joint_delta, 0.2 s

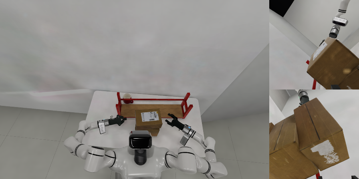R joints -10 85 -101 -68 -30 -69 -3, 335 -233 241, 64 76 -12, 39 -19 90, 62. L joints -18 -86 124 51 19 79 -5, 324 110 245, 25 -97 -6, -65 -12 -75, 0. Camera -113 19 1331, 55 2 -83, 1 -100 -1

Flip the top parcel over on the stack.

R496476501461479516494500 L464472502446514546548500
